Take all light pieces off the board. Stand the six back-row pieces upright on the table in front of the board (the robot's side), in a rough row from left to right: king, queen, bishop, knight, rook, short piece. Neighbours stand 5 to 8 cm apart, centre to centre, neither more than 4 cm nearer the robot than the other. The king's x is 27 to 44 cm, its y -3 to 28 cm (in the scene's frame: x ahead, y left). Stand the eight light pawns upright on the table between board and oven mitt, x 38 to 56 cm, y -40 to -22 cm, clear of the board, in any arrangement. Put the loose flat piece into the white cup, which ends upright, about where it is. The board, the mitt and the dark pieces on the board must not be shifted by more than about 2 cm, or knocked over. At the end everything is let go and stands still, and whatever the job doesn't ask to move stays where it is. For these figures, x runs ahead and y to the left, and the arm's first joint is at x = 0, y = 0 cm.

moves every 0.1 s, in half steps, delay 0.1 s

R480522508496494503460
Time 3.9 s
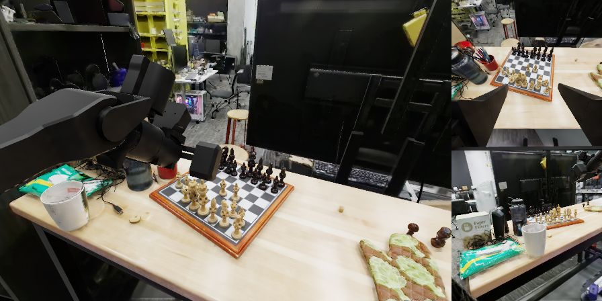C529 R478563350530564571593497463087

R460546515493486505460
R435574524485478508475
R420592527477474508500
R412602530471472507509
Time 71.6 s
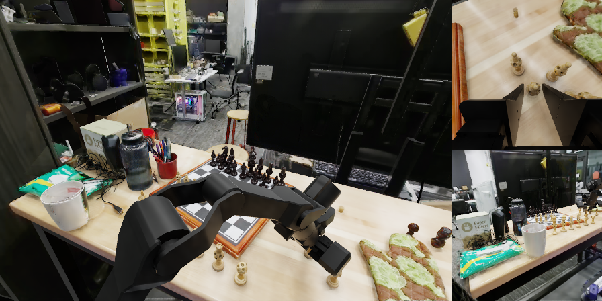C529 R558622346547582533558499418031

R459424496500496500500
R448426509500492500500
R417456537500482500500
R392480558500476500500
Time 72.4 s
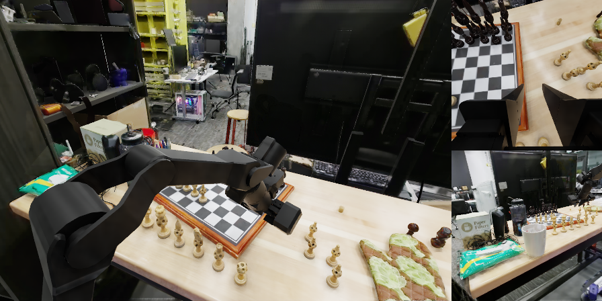C529 R522607361537582544578499437031

R375498569500468500500
R376500568500466500500
R375500569500466500500
R375500569500466500500
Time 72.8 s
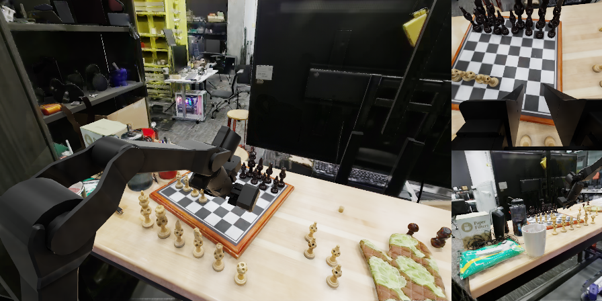C529 R497607375525582552590499457031

R397498558500472500500
R417498544500478500500
R458498523501490498500
R487500507
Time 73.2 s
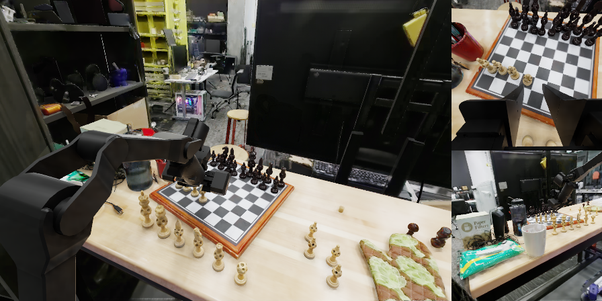C529 R479607385516582555596499472031

hold
hold
hold
hold
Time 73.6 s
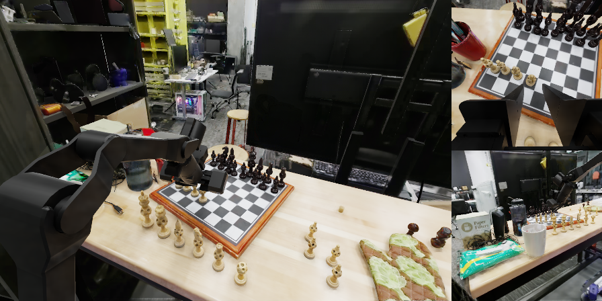C529 R480607384517582555596499472031

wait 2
R504520514
R510544524
R510548528
R509538525
R506524519
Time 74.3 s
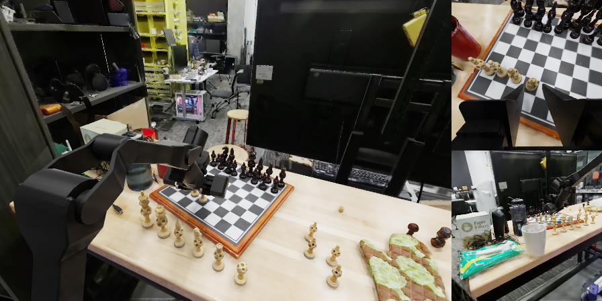C529 R481615389517582555596499471031

R504516514
R501508507500500500469
R501502503500500500469
R502500501500500500482
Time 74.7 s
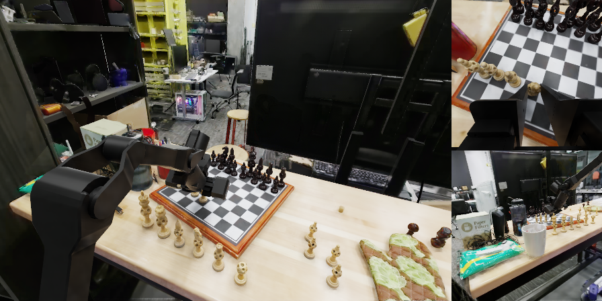C529 R482617390517582555596499471017

R502500501500500500484
R503488499500500500484
R504476497500500500484
R512464495
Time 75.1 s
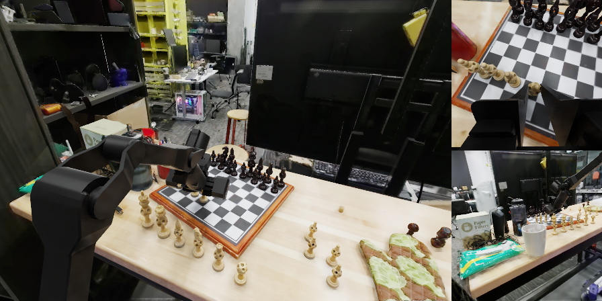C529 R482615390517582555596499471017

R519460494
R514476494
R504490497
hold
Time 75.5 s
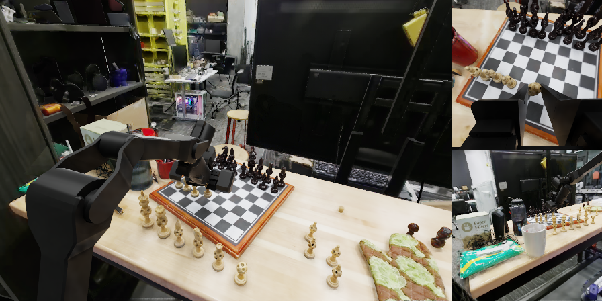C529 R485610389518582555596499471017

hold
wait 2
R528502490500508500490
R554502479499514502490
R594500464499524502490
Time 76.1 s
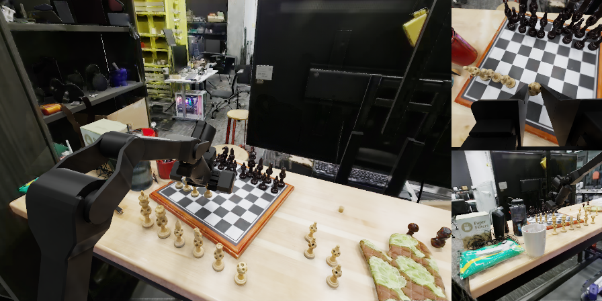C529 R488610388519582554595499469017

R614498456502532501490
R626500451503536499490
R626502451501536498490
R626500454500534500490
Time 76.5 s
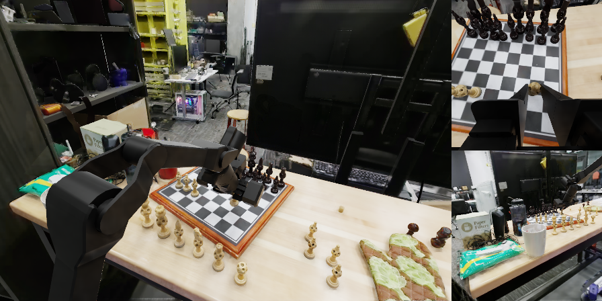C529 R513611378531582549585499447017

R625504453500534500490
R626510451500532500490
R623518452500532500490
R605524461501526498490
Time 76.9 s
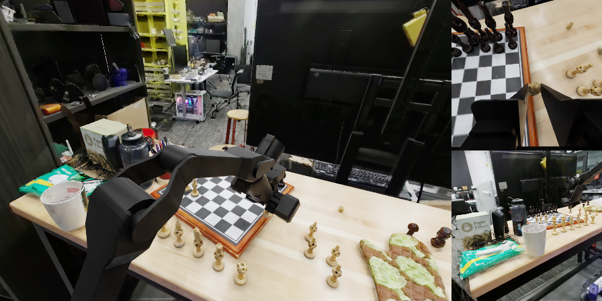C529 R538613369541582540570499429017

R585530468501520498490
R550536483502510501490
R524534493
R507526499
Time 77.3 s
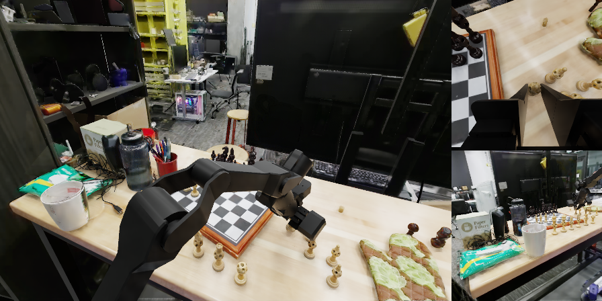C529 R550619364545582536563499423017

R501520503
R502510501500500500515
R502502501501500498515
R500500500498500499514
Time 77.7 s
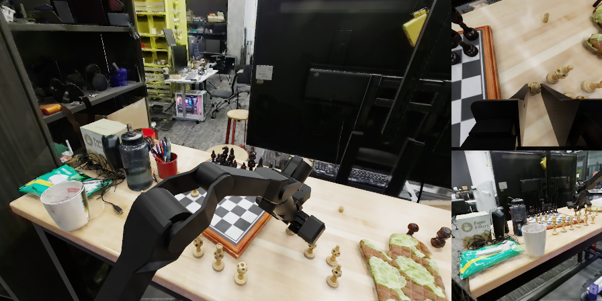C529 R550622364545582536563500422034

hold
hold
hold
hold
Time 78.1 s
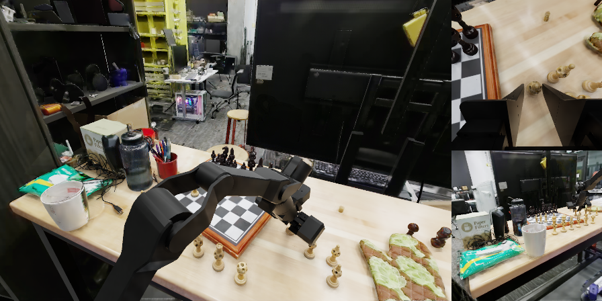C529 R550622364545582536563499423031

R489474494
R481444485
R464426492500496500500
R452426501500492500500
R420454523500484500500
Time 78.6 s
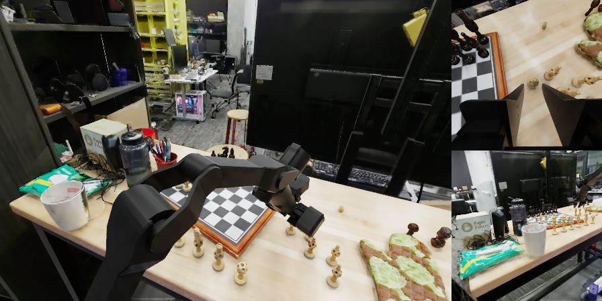C529 R544610363544582537565499424031

R395478539500476500500
R376496550500470500500
R373500550500468500500
R373500552500466500500
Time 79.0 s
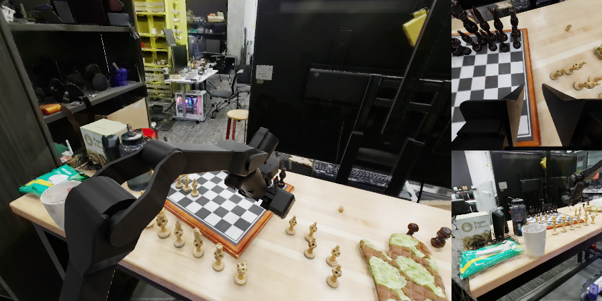C529 R521607372537581545578499437031

R373502552499466502500
R373500552500466500500
R373500550500466500500
R372500550500466500500
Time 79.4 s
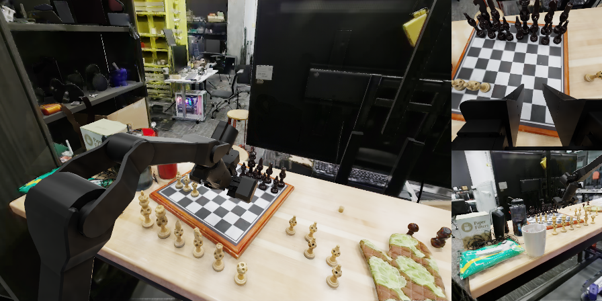C529 R496607382525582552591499458031

R373500550500466500500
R397500540500472500500
R417498533500478500500
R460498515500490500500
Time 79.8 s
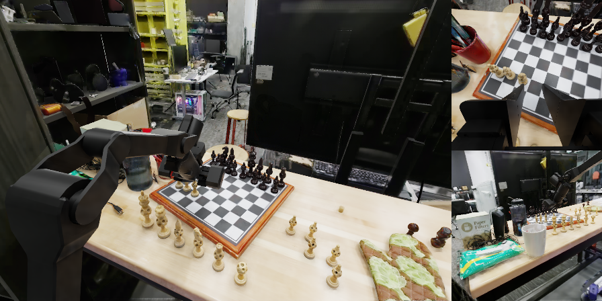C529 R475607391514582556597500477031

R486500506
hold
hold
hold
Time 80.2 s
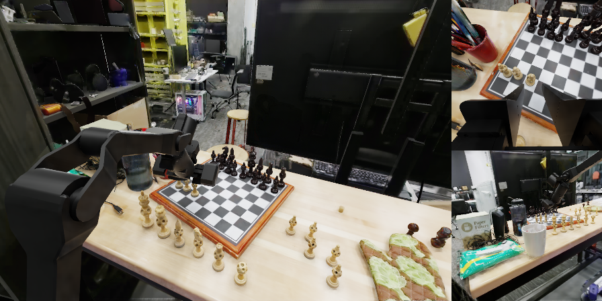C529 R473607391513582556598500478031

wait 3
R504522514
R506544528499500497500
R505548530
R506538528
R505524521
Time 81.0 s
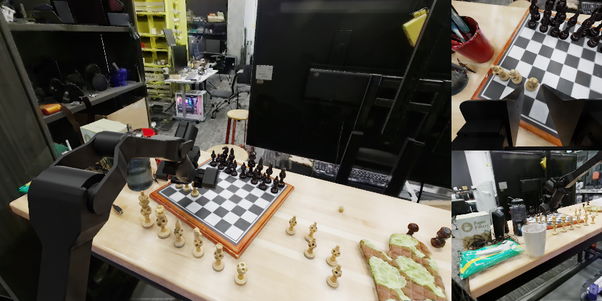C529 R474614396514582556598498478031

R504518514
R502508505500500500469
R502504501500500500469
R498500499500498500482
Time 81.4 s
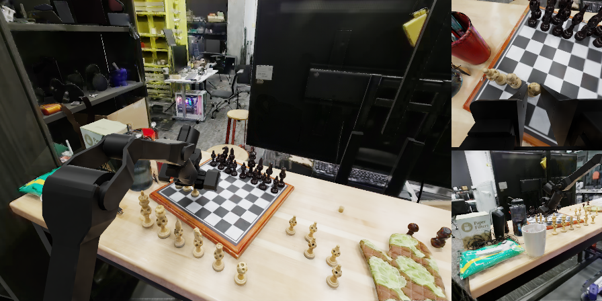C529 R474617398514582556598498478017

R498500499500500500484
R501490498500500500484
R505478496500500500484
R509466491
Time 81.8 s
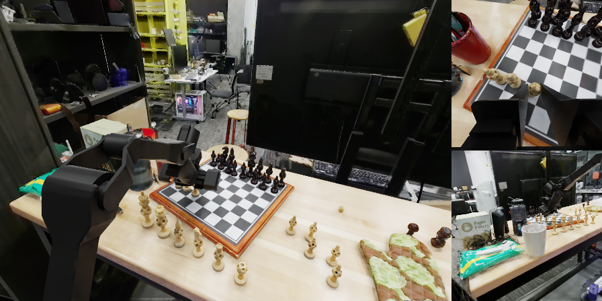C529 R475615398514582556598498478017

R516460486
R510474490
R504490497
hold
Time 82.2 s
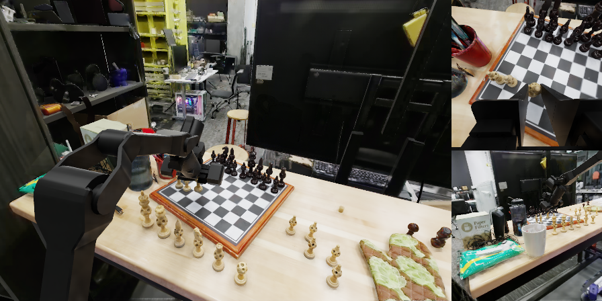C529 R477610396514581556598498478017

hold
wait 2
R521502482499506502490
R546504461499512502490
R578508435499522502490
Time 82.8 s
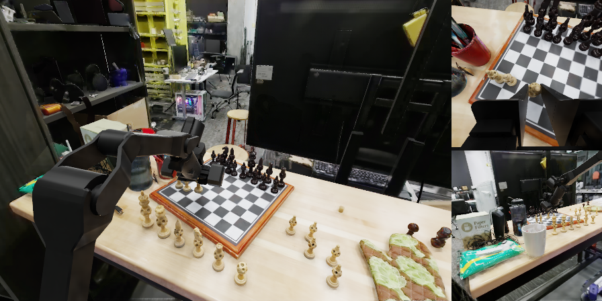C529 R479610394515582556597499476017

R597508420500526500490
R605508413500530500490
R605508413500530500490
R603508412500532500490
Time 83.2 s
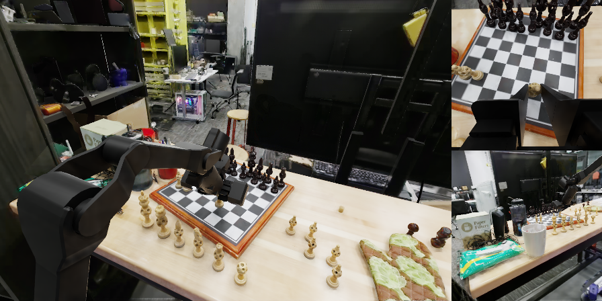C529 R501612376526582551590499456017

R604508410500534500490
R604508410500534500490
R604506410500534500490
R604506410500534500490
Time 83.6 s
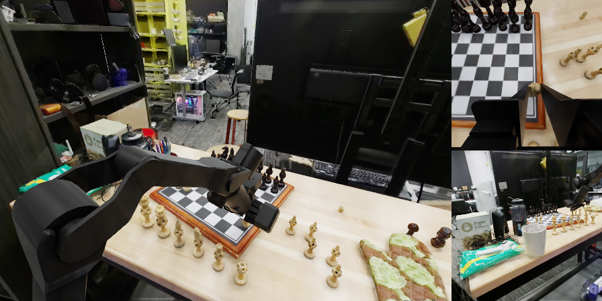C529 R521613359537582544578499437017

R604506410500532500490
R603506412500532500490
R604506410500532500490
R591514424500528500490
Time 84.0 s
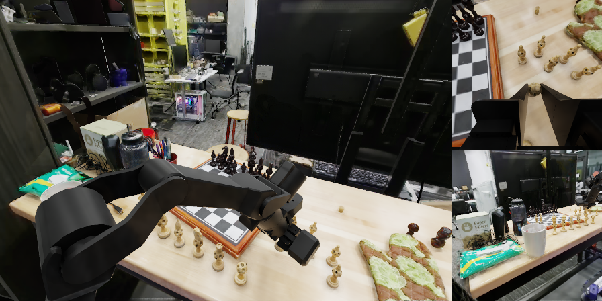C529 R542614342546582535561499421017

R575520436500522500490
R544530464500512500490
R521534482
R504532497
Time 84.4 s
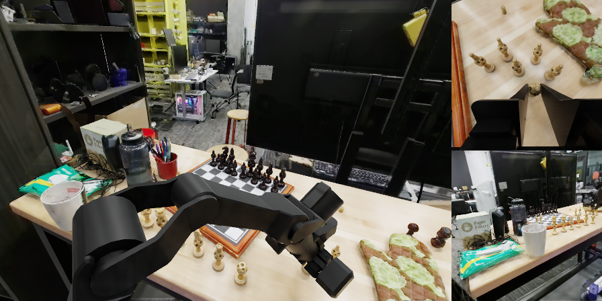C529 R553620333549582530553499415017

R501524498
R501512498500500500516
R501502498500500500516
R498502499500500500515
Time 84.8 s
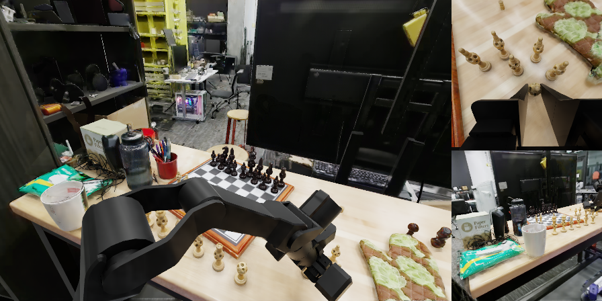C529 R553622333549582530553499415034

hold
hold
hold
hold
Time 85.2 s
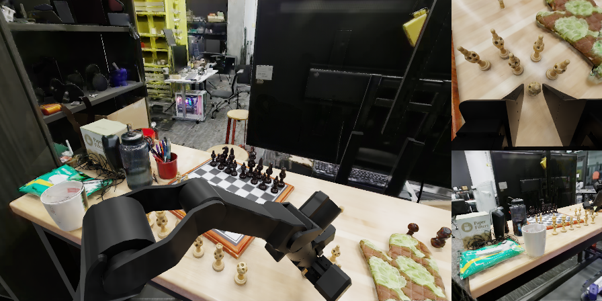C529 R553623333549582530553499415032

R489474494
R479446489
R463426501500492500500
R456422515500484500500
R432444547499468502500
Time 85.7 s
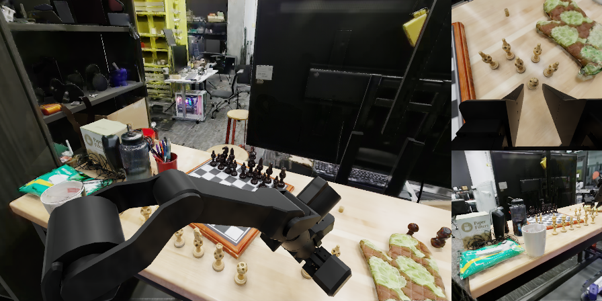C529 R547610333547582532557499418032

R414472572497458501500
R399494587497448501500
R397500588497444501500
R398500589497442501500
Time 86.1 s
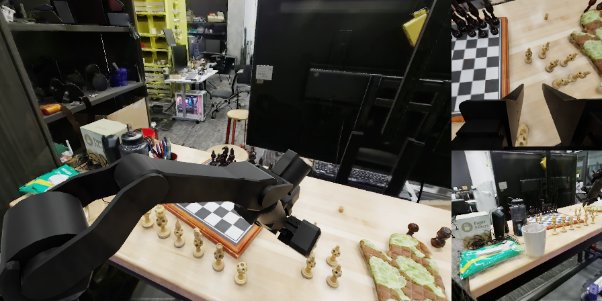C529 R531606346536583543578499437032

R398500589496440500500
R397500588496440500500
R397498588496440500500
R397500588496440500500
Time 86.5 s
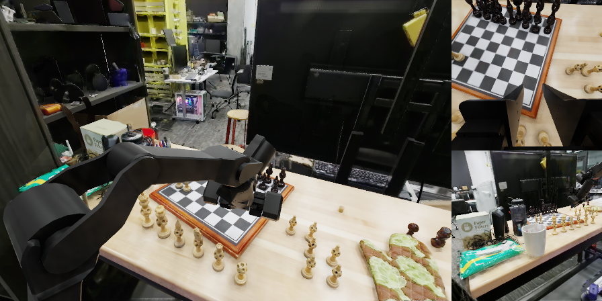C529 R507606366512584552598499479032

R396498590496440500500
R397498588496444498500
R396496585496446498500
R398496586496450498500
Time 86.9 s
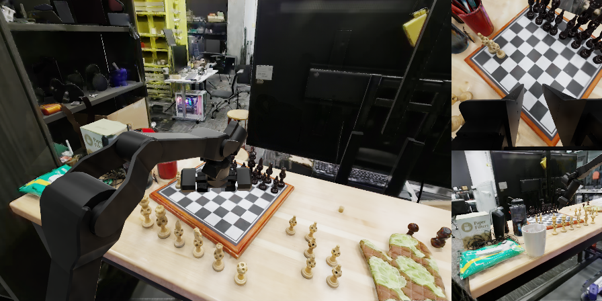C529 R487606383491586551598499518032

R398498586498452499500
R417498571498464499500
R434498556498474499500
R469498529501488498500
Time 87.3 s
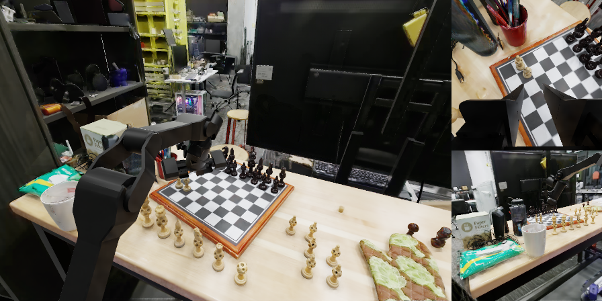C529 R469606398479587545590500544032

R488500510
hold
hold
hold
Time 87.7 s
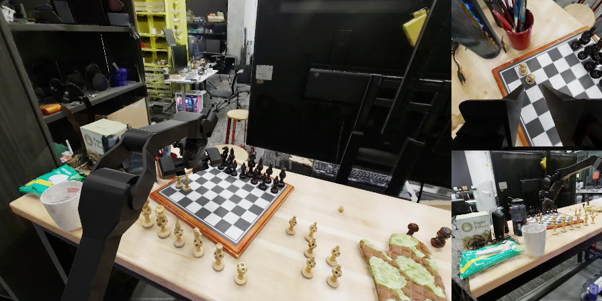C529 R468606399478586545589499545032

hold
R496522512
R490542522
R487550525
R489542521
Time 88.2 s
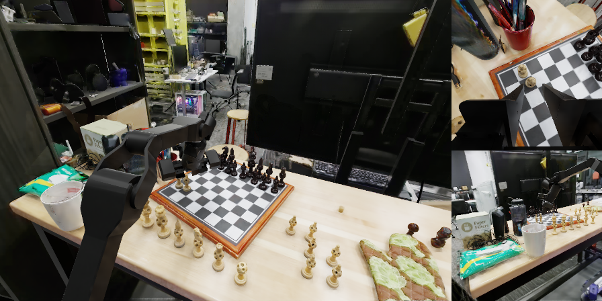C529 R466613402478586545589499546032

R494526515
R496518512
R497508505500498500468
R499504502500500500468
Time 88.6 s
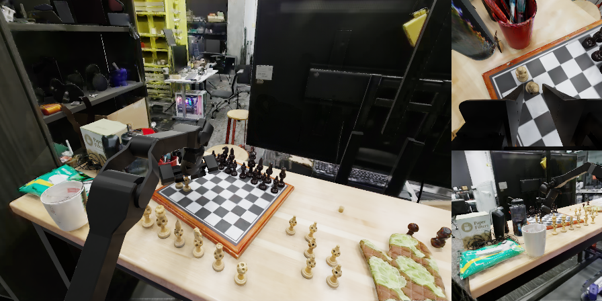C529 R465617404478586545589499546019

R499500502500500500482
R499500502500500500485
R503488499500500500485
R505476496500500500485
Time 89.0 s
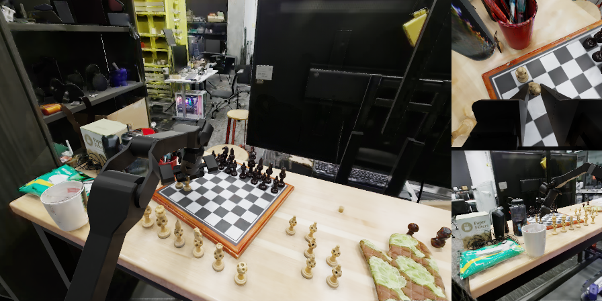C529 R465617404478587545589499546016

R509464491
R517460489
R511476492
R504490497
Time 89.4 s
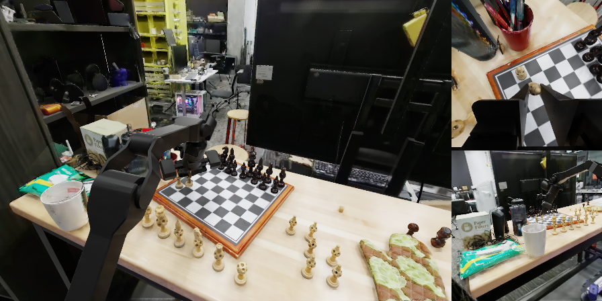C529 R468610402478586545589499545016

hold
hold
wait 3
R527502483500510500490
R555500464500522500490
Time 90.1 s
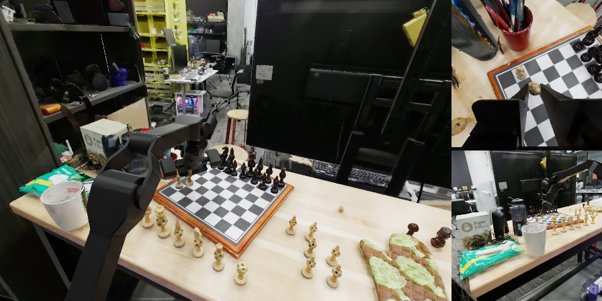C529 R469610401478586545589499545016

R590502441500538500490
R611502428499550502490
R621502422501560503490
R620502419501564503490
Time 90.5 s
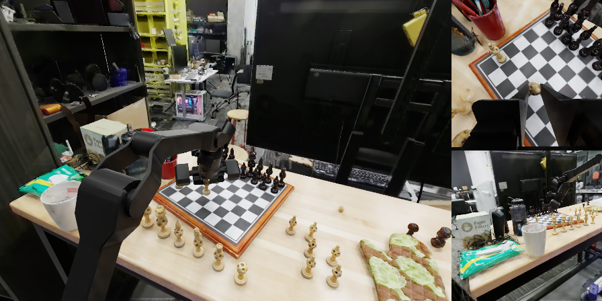C529 R490610388494587550599499513016

R617502420502566501490
R617504420502566501490
R620506419502566501490
R618508418501566503490
